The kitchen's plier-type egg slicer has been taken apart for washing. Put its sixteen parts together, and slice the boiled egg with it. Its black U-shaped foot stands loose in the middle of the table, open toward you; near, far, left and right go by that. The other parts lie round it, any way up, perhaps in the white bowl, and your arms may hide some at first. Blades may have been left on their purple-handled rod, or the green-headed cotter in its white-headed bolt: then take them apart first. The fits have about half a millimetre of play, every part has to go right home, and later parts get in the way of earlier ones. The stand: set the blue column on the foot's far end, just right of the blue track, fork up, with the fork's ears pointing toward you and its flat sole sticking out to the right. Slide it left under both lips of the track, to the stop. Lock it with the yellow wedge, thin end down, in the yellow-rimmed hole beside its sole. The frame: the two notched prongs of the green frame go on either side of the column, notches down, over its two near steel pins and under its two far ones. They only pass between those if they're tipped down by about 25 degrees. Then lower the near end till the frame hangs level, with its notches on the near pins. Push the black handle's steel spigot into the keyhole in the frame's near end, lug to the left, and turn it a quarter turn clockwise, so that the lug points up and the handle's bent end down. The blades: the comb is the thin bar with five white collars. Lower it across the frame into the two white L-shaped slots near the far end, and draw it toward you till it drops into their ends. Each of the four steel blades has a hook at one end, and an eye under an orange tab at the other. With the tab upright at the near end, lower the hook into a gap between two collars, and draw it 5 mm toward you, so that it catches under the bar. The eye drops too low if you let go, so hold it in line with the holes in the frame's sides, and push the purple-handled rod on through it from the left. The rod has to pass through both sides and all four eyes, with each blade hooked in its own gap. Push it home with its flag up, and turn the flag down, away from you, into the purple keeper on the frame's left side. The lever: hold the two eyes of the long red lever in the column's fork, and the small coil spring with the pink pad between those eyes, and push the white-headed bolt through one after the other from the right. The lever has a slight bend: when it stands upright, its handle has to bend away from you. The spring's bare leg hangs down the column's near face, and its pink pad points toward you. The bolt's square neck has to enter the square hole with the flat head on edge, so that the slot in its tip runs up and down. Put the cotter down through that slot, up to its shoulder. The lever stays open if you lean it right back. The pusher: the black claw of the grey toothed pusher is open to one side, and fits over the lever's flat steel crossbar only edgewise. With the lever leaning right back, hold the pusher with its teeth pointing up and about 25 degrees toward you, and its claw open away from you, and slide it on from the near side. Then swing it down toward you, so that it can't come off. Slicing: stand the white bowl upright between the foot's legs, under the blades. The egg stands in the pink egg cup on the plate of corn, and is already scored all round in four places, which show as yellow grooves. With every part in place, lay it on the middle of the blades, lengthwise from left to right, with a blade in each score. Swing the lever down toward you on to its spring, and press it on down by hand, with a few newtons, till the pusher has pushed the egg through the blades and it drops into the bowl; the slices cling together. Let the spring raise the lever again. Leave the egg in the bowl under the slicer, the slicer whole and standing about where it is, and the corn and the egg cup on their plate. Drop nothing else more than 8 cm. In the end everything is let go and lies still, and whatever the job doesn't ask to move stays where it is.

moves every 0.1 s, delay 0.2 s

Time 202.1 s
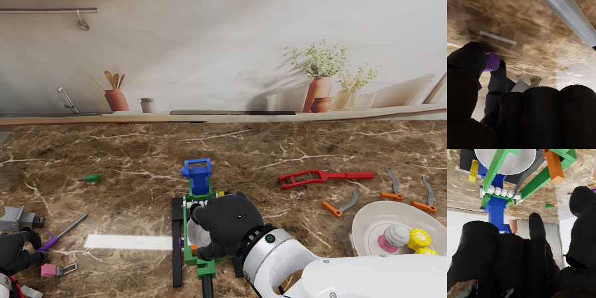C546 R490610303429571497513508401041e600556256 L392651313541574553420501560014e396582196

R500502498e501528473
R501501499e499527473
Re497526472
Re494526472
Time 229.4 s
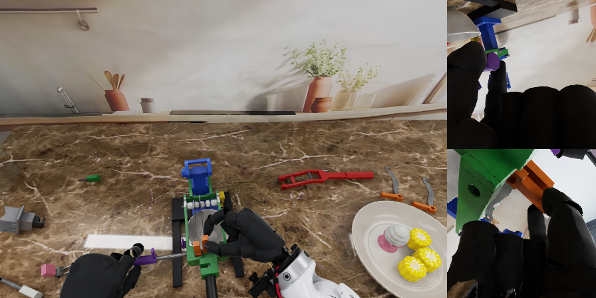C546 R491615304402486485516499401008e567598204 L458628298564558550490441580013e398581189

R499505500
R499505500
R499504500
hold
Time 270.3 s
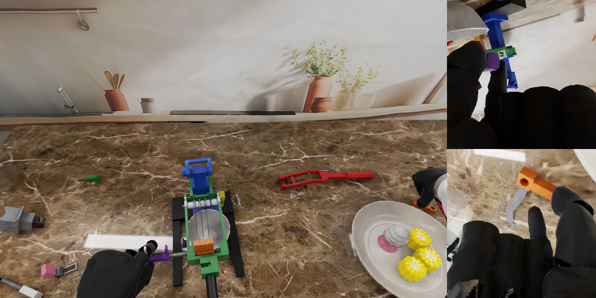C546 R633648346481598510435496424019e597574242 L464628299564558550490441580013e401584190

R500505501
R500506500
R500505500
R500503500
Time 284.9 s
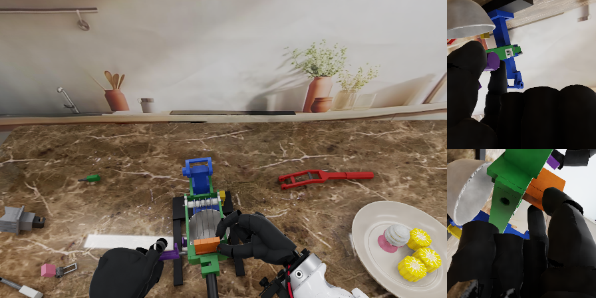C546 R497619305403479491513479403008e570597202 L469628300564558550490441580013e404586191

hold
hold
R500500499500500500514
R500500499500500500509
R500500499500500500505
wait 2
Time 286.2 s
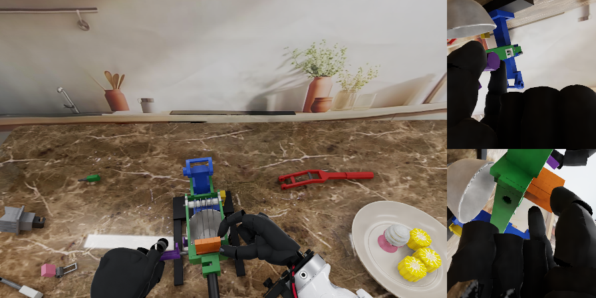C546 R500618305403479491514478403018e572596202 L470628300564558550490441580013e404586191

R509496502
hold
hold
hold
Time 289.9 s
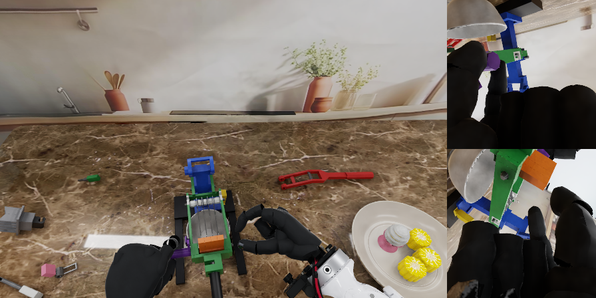C546 R507615306403479492513478403019e576595200 L475628301564561546487449585013e406588192

L499499500482500497491
L499499500481500497491
L499499500481500497491
L499499500482500497491
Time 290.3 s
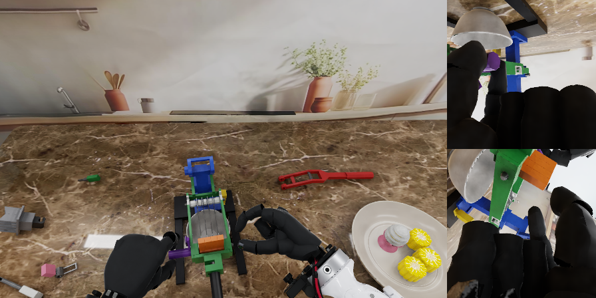C546 R507615306403479492513478403019e576595200 L475628301567568530485473595013e403586193

L499500501482500497491
L499500501485500497491
L498499501489500498491
L498500500495500499491
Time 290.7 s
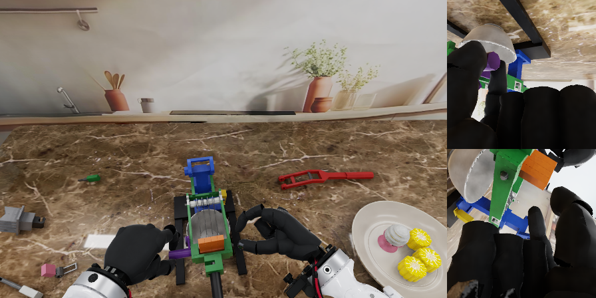C546 R507615306403479492513478403019e576595200 L475628302570570512484499599013e401586196

hold
hold
hold
L499500500493500499491
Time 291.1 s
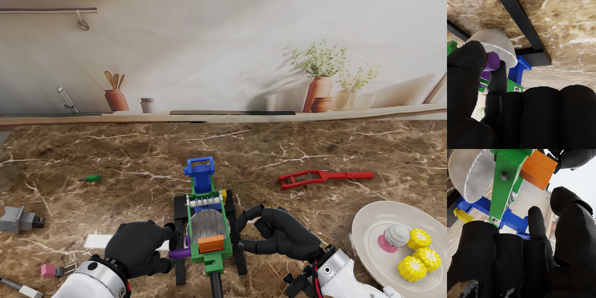C546 R507615306403479492513478403019e576595200 L475628302571570507484506599013e401586199

L500500501488500498491
L500500502484500498491
L500500501482500497491
L500500502482500497491
L500501502482500497491
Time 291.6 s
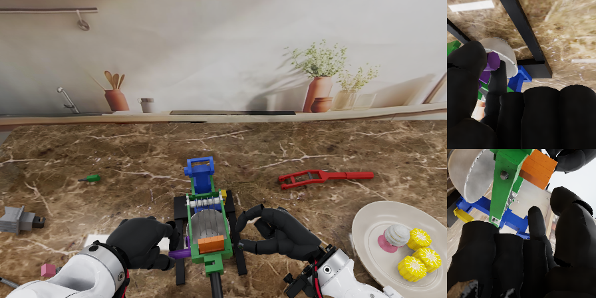C546 R507615306403479492513478403019e576595200 L475628302573568494485525596013e401587204

L500501502481500497491
L500501502481500497491
L500501502482500497491
L500501502482499497491
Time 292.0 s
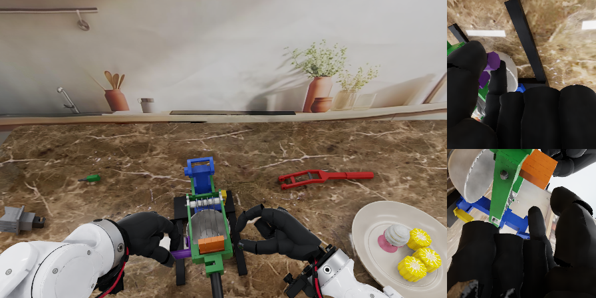C546 R507615306403479492513478403019e576595200 L475628302576560476487551585013e403589213

L500501501484499497491
L500501502487500498491
L500501501490500498491
L500501501492500499491
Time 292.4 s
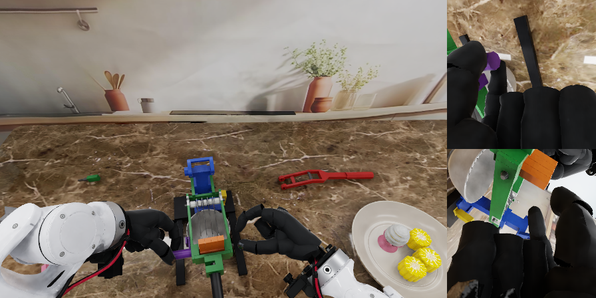C546 R507615306403479492513478403019e576595200 L475628302579550463489570571013e405589222

L500502501495499500491
hold
hold
hold
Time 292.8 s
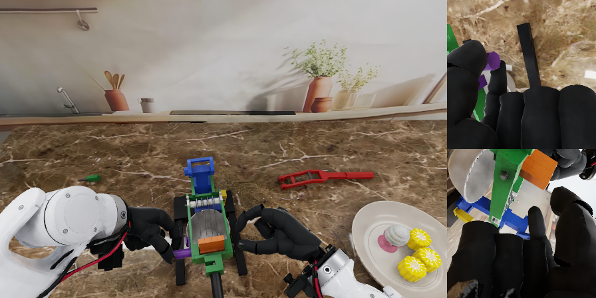C546 R507615306403479492513478403019e576595200 L475628302579545459490576564013e406589226

L500501500500500500514
L500501500500500500511
L500501500500500500508
hold
hold
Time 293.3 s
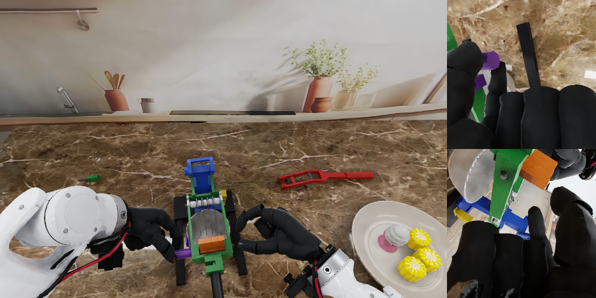C546 R507615306403479492513478403019e576595200 L475629302579545459490576564018e406589226

hold
L496501499500500500510
L492501497500500500510
L486496502500499500506
L485492507
L489493507
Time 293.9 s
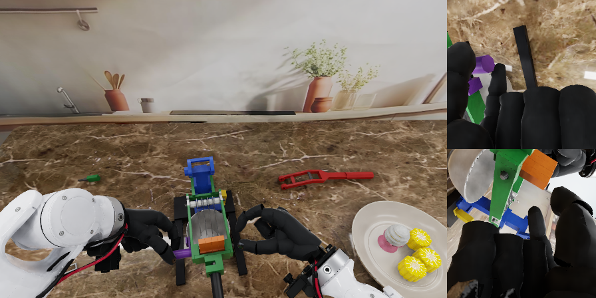C546 R507615306403479492513478403019e576595200 L473629301579545458490577563026e405589225

L490494506
L490494505
L490494506
L492495505
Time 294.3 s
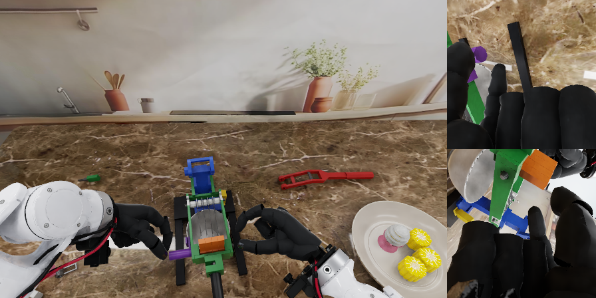C546 R507615306403479492513478403019e576595200 L469627303579544459490577563027e404587226

L493496505
L493496505
L493496505
L493496504
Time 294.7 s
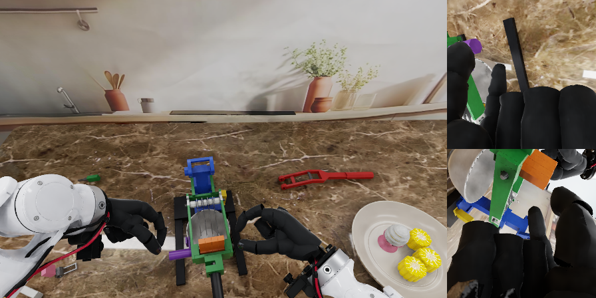C546 R507615306403479492513478403019e576595200 L467625305579545459490577564027e402587227

L495497503
L498498502
hold
hold
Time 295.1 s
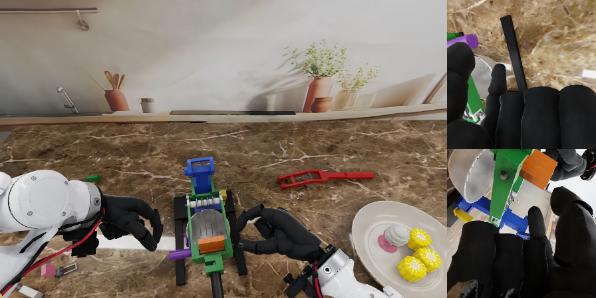C546 R507615306403479492513478403019e576594201 L465624306579545459490577564027e401586227

hold
R506502506501499494505 L492486499502502503500
R511504511502499489505 L485473498505505505500
R516502515503499487500 L482465500507506505500
R509500509502499492500 L490478500504503503500
R510501510502499492505 L488480499505504504500
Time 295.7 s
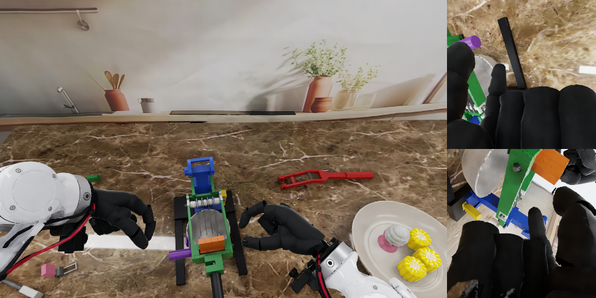C546 R510616308401489491512478403022e578594203 L461618305576549457490574567027e398583228

R512504512503499488505 L482476496507506506500
R515504515503499487500 L479470498508506507500
R517503517503499485505 L475478496509508508500
R520505521504498481505 L469485496512510510500e474476487
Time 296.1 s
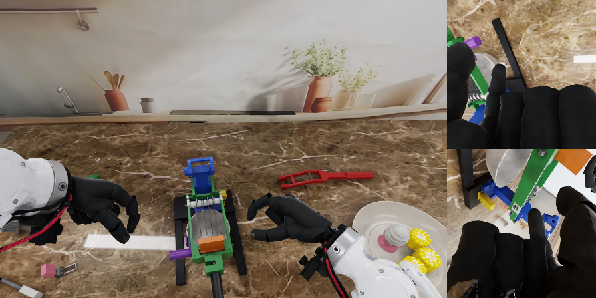C546 R515617313401504489510480403026e582593207 L455609304569558456489568573027e392578227

R521505522505498480506 L466497495512511511500e474475481
R521505522504498480505 L466504493511511511500
R520506521503498480507 L466508492511510511496
R521505522504498481505 L465508493511510511500
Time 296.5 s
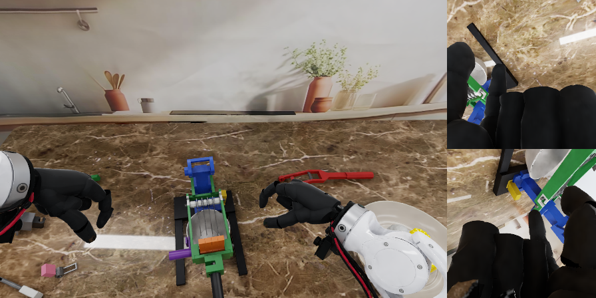C546 R523620321405530488507482402032e587590214 L442604303553573458493554584027e383570222

R521506522504498481506 L466508492510511511500
R521506522504498480505 L466508492510511511500
R520505522504498480506 L466509492511510511500
R520506521504498480505 L466509491511510511500
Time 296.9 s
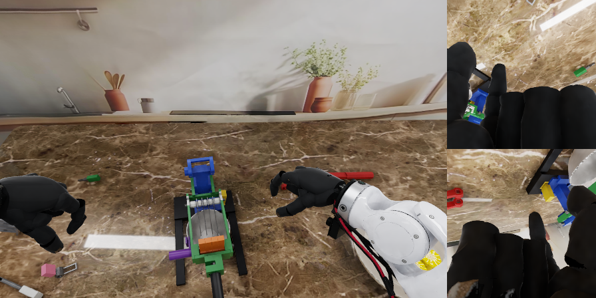C546 R531623329418556487505485401039e591587222 L428607301535587464499538592026e377561212

R521506521504498481506 L467509490510510511500
R521506521503498481505 L467508491510510510500
R521506522503498480506 L467509492510510510500
R520506522504498480500 L466511492510510510500
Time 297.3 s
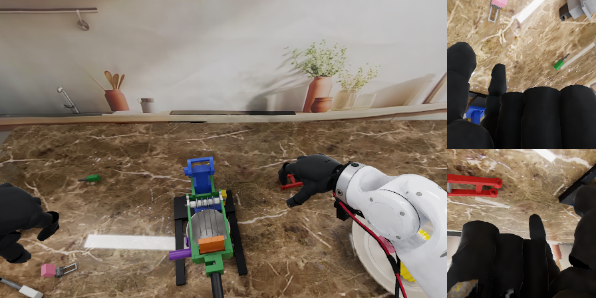C546 R540626338438578489504489401046e592584231 L414611298515596476509523597026e376557199

R518506519503498483500 L469519493509508509500
R515505516502498485500 L473526493508507507500
R513504514502498487500 L479526493506506506500
R511504513503498488500 L481529493504504505500
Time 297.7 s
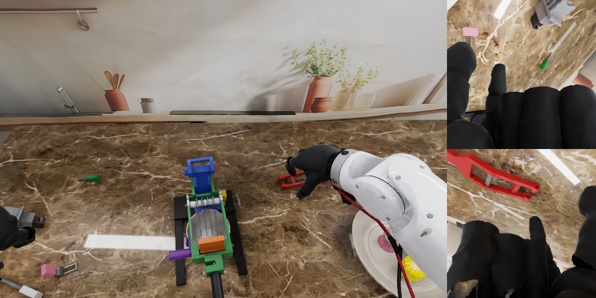C546 R548628346461592491504493400050e592581238 L401616297498600491521510597026e380558188

R512505513502499487500 L484533494504505504500
R512505514502499487500 L484536493504505505500
R507503509502499493500 L491523495501502503500
R507503508502499493500 L492523495501502502500
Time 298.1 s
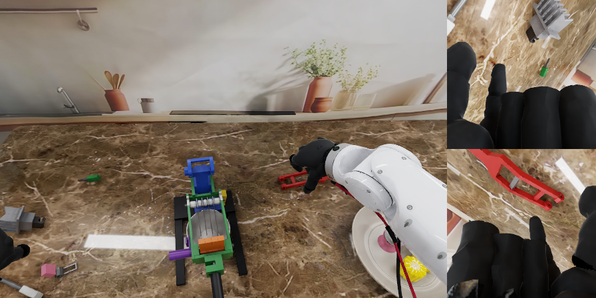C546 R554630351479598494505495400050e591579243 L394627295489599500528503596026e381558185

R512504511502499489500 L489528498504504503500
R512504513502499488500 L487536495503504504500
R507503509501499492500 L492524496501503503500
R509504510501499490500 L498509498
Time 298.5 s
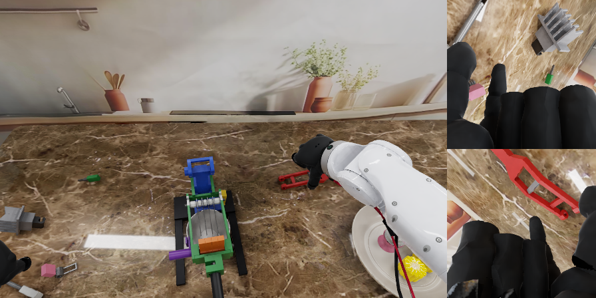C546 R558632355492600497506497400050e590578246 L389638294485599505532500595026e381558186

R513505513502498487500
R512505512502498488500
R506503507501499494500
R504502506501500495500
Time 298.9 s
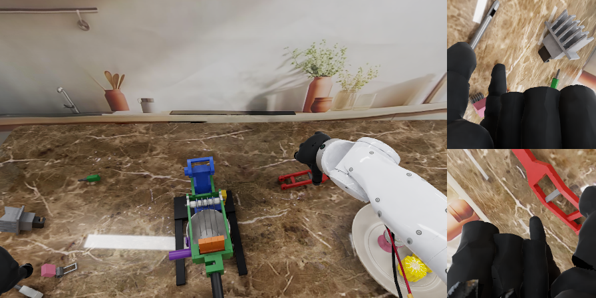C546 R562633360508600499508498400050e588576250 L388642293483598506534500594026e381559187

R506502507502500494500
R506502506501499494500
R505502505501499495500
R504502506501499495500
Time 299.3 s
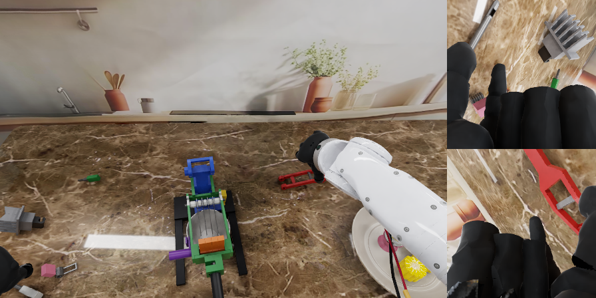C546 R565634362516599501508499400050e586576252 L388642293483598506534500594026e381559187

R504502506501499495500
R505502505501499495500
R503501504501500497500
R501501502
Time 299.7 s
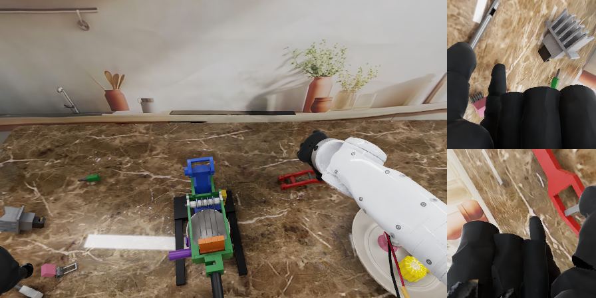C546 R567635365523597502509500400050e585575254 L388642293483598506534500594026e381559187

hold
hold
hold
hold
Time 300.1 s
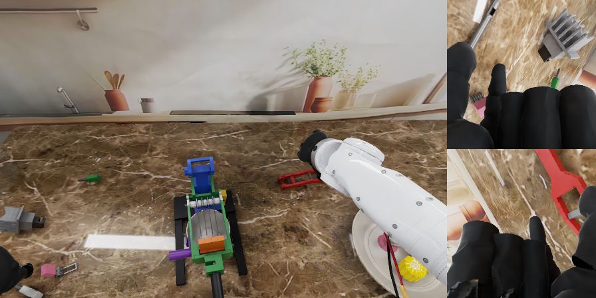C546 R568635365525597502509500400050e584575255 L388642293483598506534500594026e381559187

L499506500
L499511500500499500500
L499513498
L499511498
L499509499
L499509500500499499500
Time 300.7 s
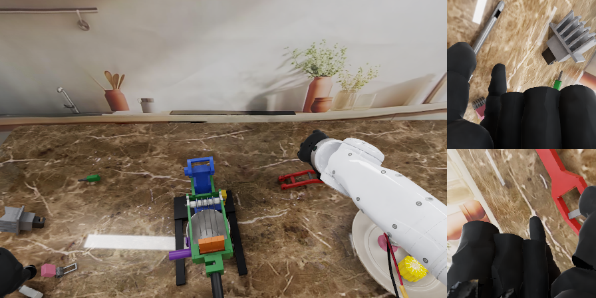C546 R568635365525597503509500400050e584575255 L388645293483598506534500594026e381561188

L499509499
L499509499499499500500
L499506499
L499502499
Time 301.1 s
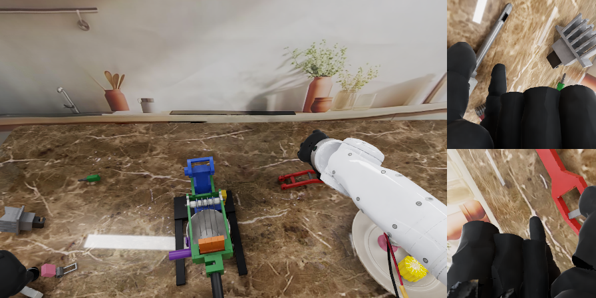C546 R568635365525597503509500400050e584575255 L388648293483598506533500594026e382562189

hold
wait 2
L499503499
L500505500
L500506500
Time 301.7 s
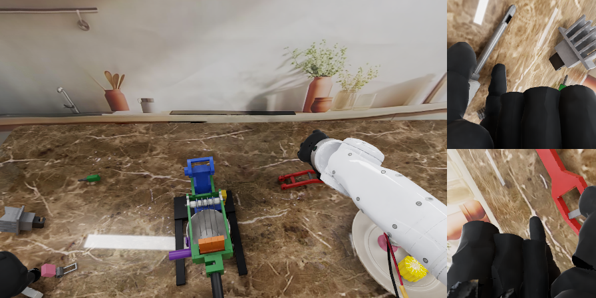C546 R568635365525597503509500400050e584575255 L388649293483598505533501594026e382563189

L500507500
L500505499
L500502499
L500500500
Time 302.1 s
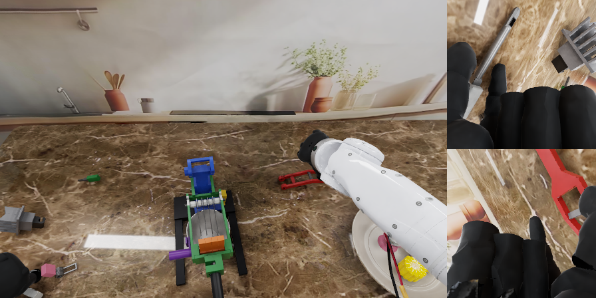C546 R568635365525597503509500400050e584575255 L387651293483598505533501595026e382564190

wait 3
L502502499500500500486
L504504498500500500486
L505504497
L504503498500500500492
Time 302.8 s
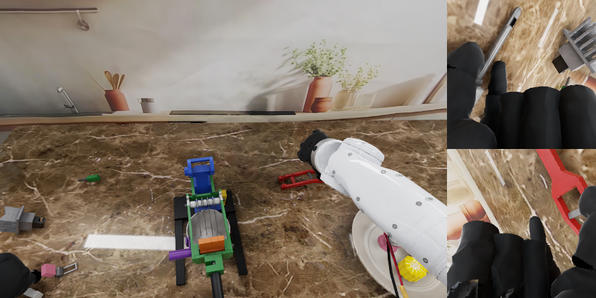C546 R568635365525597503509500400050e584575255 L388652293483598505532501595013e382564190

L503503498500500500491
L502502499
L502502499
L502502498
